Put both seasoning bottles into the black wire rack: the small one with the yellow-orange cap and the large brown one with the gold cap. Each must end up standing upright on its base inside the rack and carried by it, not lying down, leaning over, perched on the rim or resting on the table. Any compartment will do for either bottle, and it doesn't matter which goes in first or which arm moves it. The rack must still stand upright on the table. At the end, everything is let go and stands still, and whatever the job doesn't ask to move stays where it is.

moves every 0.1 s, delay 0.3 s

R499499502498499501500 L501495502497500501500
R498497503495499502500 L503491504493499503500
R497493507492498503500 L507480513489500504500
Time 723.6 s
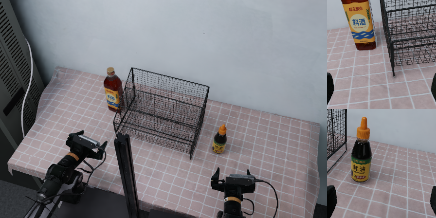C551 R566764399522527594597484482100 L432763435535533588591511460100

R496488510491497503500 L511472521486501505500
R496490508493498503500 L509477518490500503500
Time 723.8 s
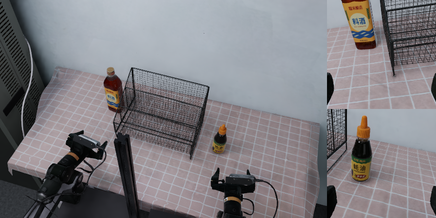C551 R566764399522527594597484482100 L432764436535534587591511460100

R496490510494498503491 L509479522491501501491
R496491512492498503491 L509483525491501501491
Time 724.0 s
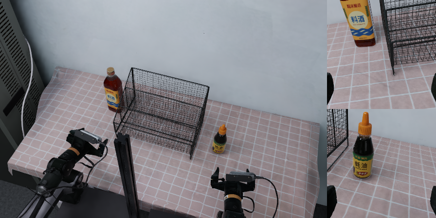C551 R566764400520534592598485484100 L433760438533543584590511458100

R497493510494498502500 L507486521493503500500
R497492511494498502500 L508482524494504499500
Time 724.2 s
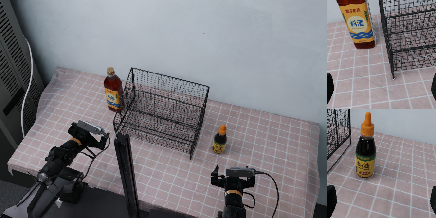C551 R565763401519538591598486486098 L435756441533548582590511458098

R498495508495498502500 L508487517495504499500
R497493512494498502492 L509484524495504498493
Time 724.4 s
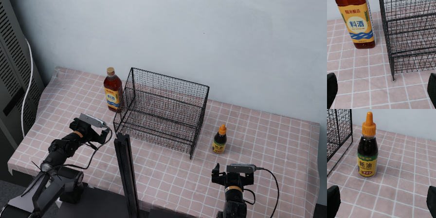C551 R565762403517542589598487487092 L436753445532553579590510458092

R497492516492497503492 L507484530495504498493
R497491520490497503500 L507481537495505498500
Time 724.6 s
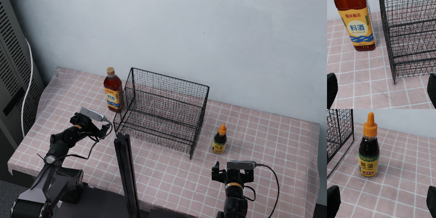C551 R564761404516545588599488488092 L437751448533555577589509456092

R498493516493497502500 L506485528496504497500
R498494518493497502492 L506486529497504497492
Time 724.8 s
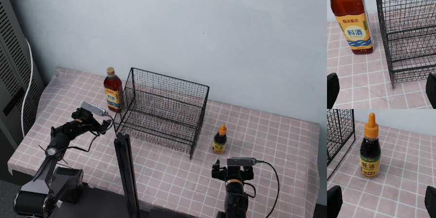C551 R564760406515548587599489489086 L438748452535557574588507454087

R498494522492497502492 L505487532497504497492
R499492527490497503500 L505484539498505497500
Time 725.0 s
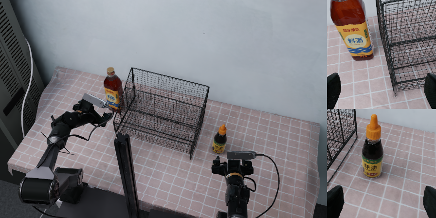C551 R564759409512552584599490491085 L439745458537559572587506451085

R499493520493498502500 L503488529499504497500
R499495521493497502493 L502488529500504497493
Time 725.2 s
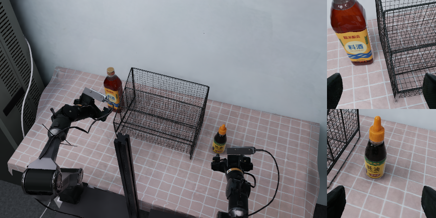C551 R563758412510556582599491494079 L439743462539560570586504449080

R499497524492497502493 L502488533500505496493
R498496530491497502500 L502485540500505496500
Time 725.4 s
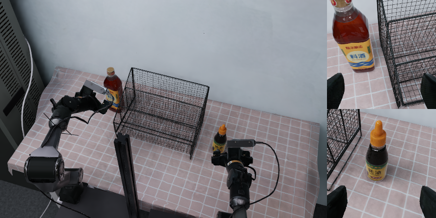C551 R563757416508560579600493495077 L440741469541561568585502447078

R499497522494498502500 L501489530500504497500
R499498522494498502500 L500490529501504497500
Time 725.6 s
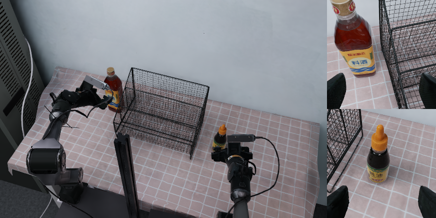C551 R563756419506563577600494497072 L440740474543561567584501446073

R499500521493498501500 L500490529501505497500
R499498523494498501500 L500490530502505497500
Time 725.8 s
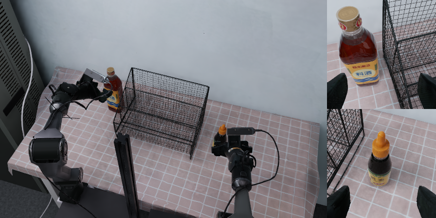C551 R563756424505567574600495498071 L440738480545560566582501443071

R499498520495498501500 L500491526502504497500
R499499516496498501500 L500492521502503497500
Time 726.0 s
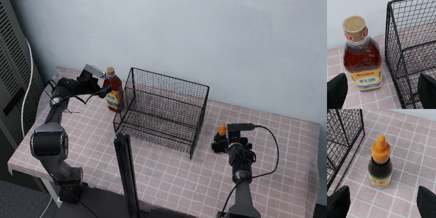C551 R563756427503570571600496499071 L440737485547559566581500442071

R499500513496498501495 L500493517501503497500
R499500510497498500495 L500494514501503497500
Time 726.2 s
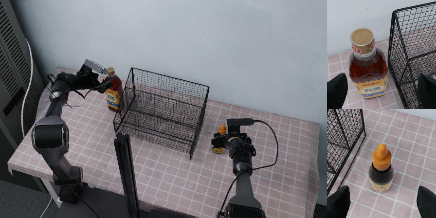C551 R563756431502572569600497500071 L439736490549558565580500440071

R498499509497498500500 L500495512501502497500
R498499508 L501495510501502497500
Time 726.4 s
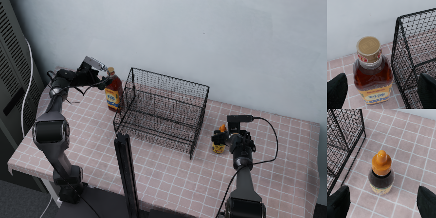C551 R563756433502574568600498500070 L439735493550557565579500439071

R498499508 L501495510501502498500
R499500507498499500500 L500495510
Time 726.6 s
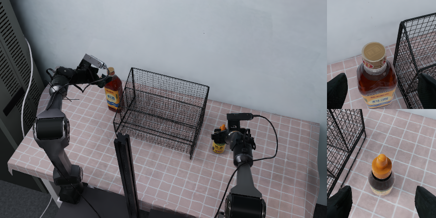C551 R563756435501575567600498501067 L439734495551557565579500438071

R499500507 L500496509
R499499505 L500497506
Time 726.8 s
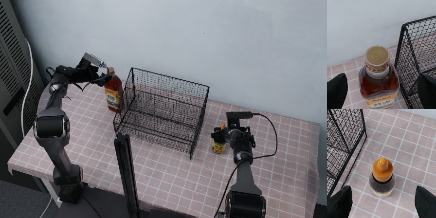C551 R563756436500575566600498502067 L439734497552556565578500438071

R499499503 L501498504
R500499502 L501498502
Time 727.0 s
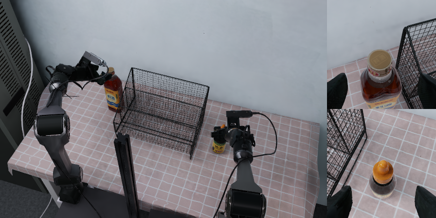C551 R563756437500576565600498502067 L439733498552556565578501437071

L501498501
hold
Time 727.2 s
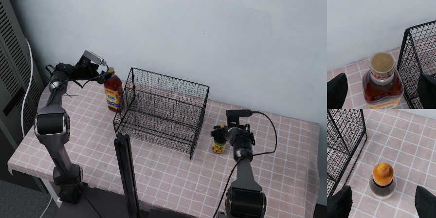C551 R563756438500576565600498502067 L439733499552556565578501437071

hold
hold
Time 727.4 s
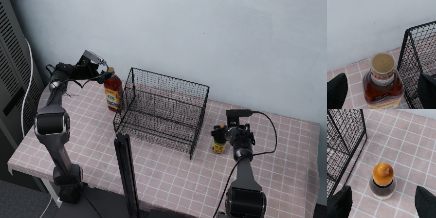C551 R563756438500576565600499502067 L439733499552555565578501437071

hold
hold
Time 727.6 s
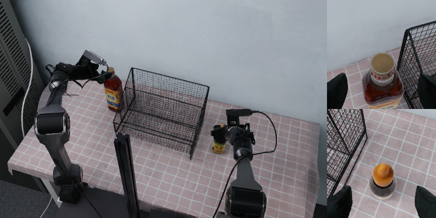C551 R563756438500576565600499502067 L439733499552556565577501437071

hold
hold
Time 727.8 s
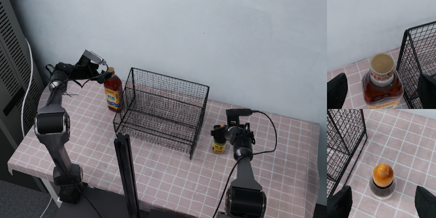C551 R563756438500576565600498502067 L439733499553555564577500436071

hold
R499508506 L504505505501500499500
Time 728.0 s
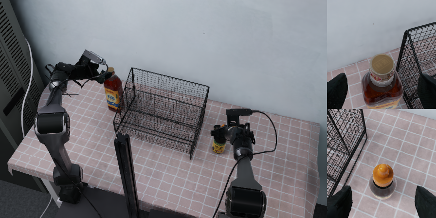C551 R563756438500576565600498502067 L439733499553555564577500437071

R499516512 L508509510
R500522517 L511513513
R500523517 L512515514
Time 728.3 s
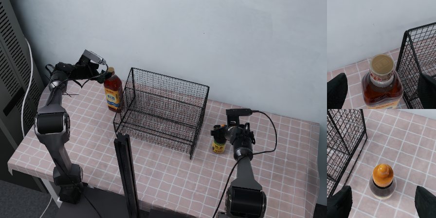C551 R563756438500576565600498502067 L439733500553555564577500437071

R500521514500500500500 L511513513
R499516510 L508509510
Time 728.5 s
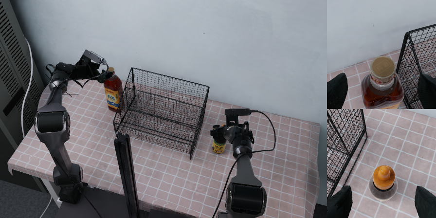C551 R562758440500577564600498503067 L439733501554554564577499436071

R499513508 L507506508
R499511507 L506504507
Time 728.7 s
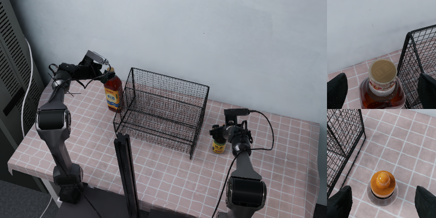C551 R563763443500577564600498503067 L442737503554554564577498436071

R500510506 L506504507501500500500
R500509505 L506504506
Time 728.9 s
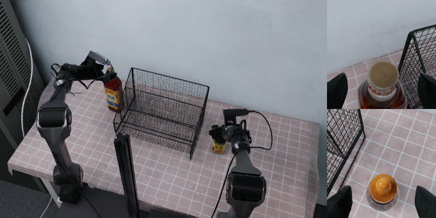C551 R563765445500577563600498503067 L443738504554555564577498436071

R500509505 L505503506
R500509505 L505503505
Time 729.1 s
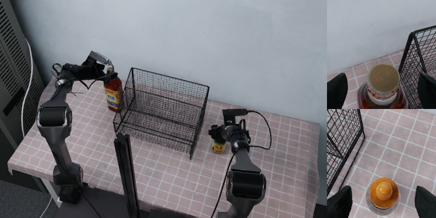C551 R562767446500577563600498503067 L443739506554554564577498436071

R500508504 L505503505
R500506503501500500490 L504502504501500501486
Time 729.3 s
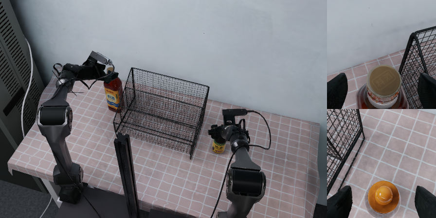C551 R562768447500577563600498503067 L444740506555554564577497436071

R500503501501500500490 L503500503501500501486
R500502500501500500495 L502499502501500501492
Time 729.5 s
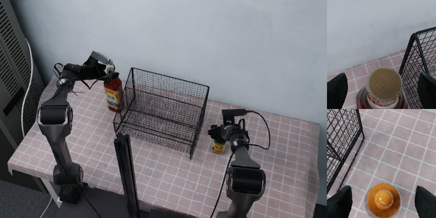C551 R562769448500577563600498503067 L445741507555554564577497436071

R500502499 L502499501
R500502499 L502500501
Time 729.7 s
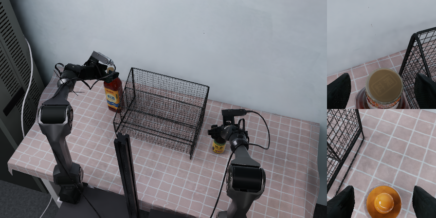C551 R562770449500577564600498503059 L445741508555554564577497436061

R500502499 L502500500
R500502499
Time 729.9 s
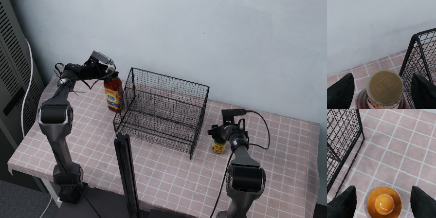C551 R562770449499577564600498504057 L445741508555554564577497436057

R500501499500501500488 L501500500501500500489
R500500500500501500488 L500500500500500500489
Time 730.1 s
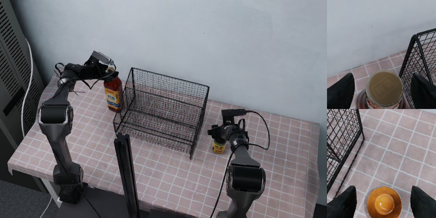C551 R562770449500577564600498503057 L445741508555554564577498436057

R501500500500500501495 L500500500500500500494
hold
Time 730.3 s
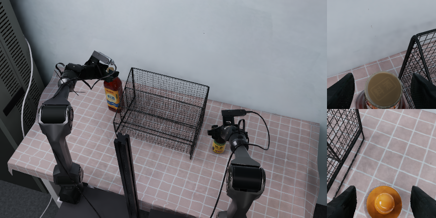C551 R562770449500577564600498503057 L446741508555554564577498436057

hold
hold
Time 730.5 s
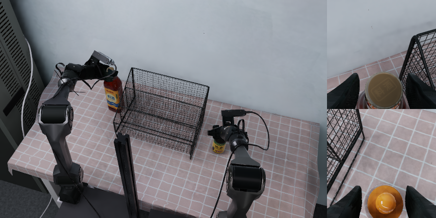C551 R562771449500577564600498503046 L446741508555554564577499436046

R502500499499501500460 L500501499500500500460
R501500499499501500460 L500501499500500500460
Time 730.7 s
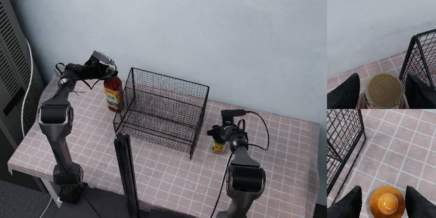C551 R562770449499577564600498504046 L446741508555554564577499436046

R500500499499501500470 L500501500500500500466
R500500499500500500471 L500501500500500500467
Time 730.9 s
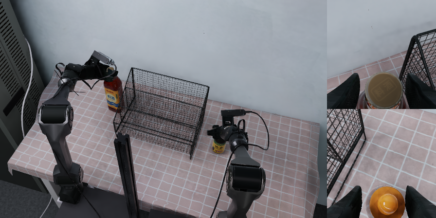C551 R562770449499577564600498504038 L446741508555554564577499436041

R499500500500499499471 L500501500500499500467
R499500500500499499471 L499501500
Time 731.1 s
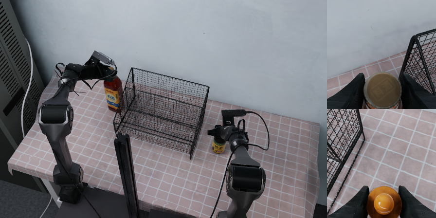C551 R562770449499577564600499502030 L446741508555554564577499436035

hold
hold
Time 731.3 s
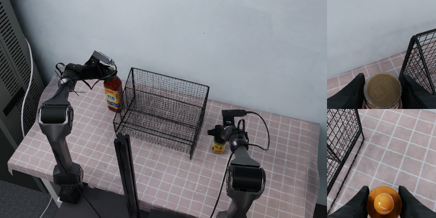C551 R562770449500577564600499502030 L446741508555554564577499436035

hold
hold
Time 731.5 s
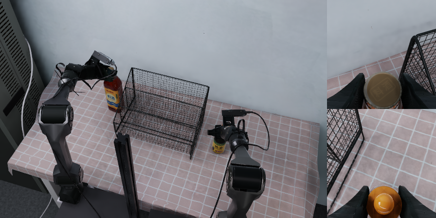C551 R562770449500577564600499502030 L446741508555554564577499436035

R500496500 L500495500502500498490
R500491500 L500489500504500496490
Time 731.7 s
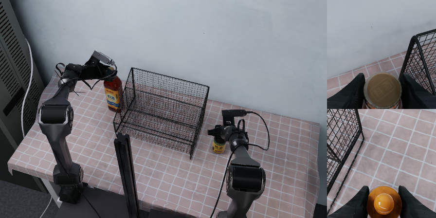C551 R562770449500577564600499502030 L446741508555554564577499436035

R499482500 L498478501504499496490
R499473500 L496467502503498497490
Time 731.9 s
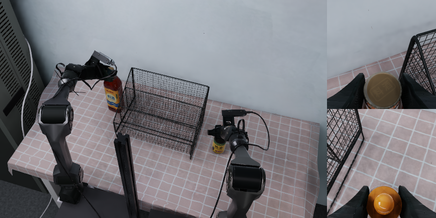C551 R562770449500577564600499502030 L446741508554553565577499436035

R498460498503498501490 L485454501502496498490
R497447497505498501490 L474441501502495499490
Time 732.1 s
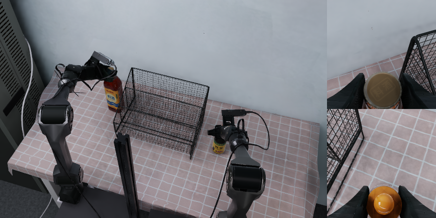C551 R562770448500578563600498503030 L446741508555552565577499436035

R493438495507496501490 L469427490503495500490
R495451498507498501490 L478433491506496500490
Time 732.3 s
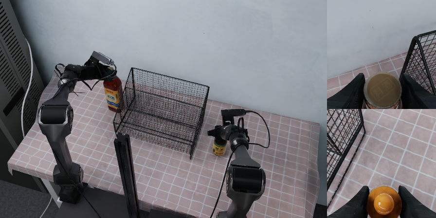C551 R562769446499580559600498505030 L445741508554554565578498437035

R494451494506497500490 L478428484508496500490
R490449491506496500490 L485424471508497499490
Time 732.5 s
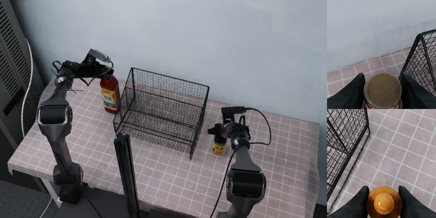C551 R560763445497581559600499507030 L441738507553557563579495439035

R492456494506497501490 L491433476508497498490
R488452493506496501490 L494430468509497498490
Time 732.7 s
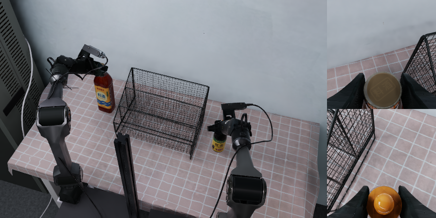C551 R559757444495580560600499510030 L436733506550559563580495440035

R481450491506495501490 L501428461510497498490
R474444488506493502490 L506424453510497498490
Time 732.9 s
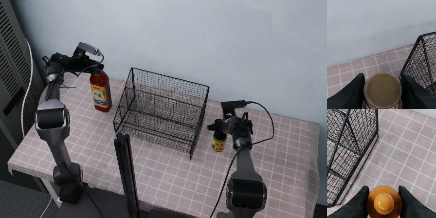C551 R558752441494580559599498513030 L433727502549560563581495441035

R480456492506495502490 L507435465510497499490
R479463495506496502490 L512441470510498498490
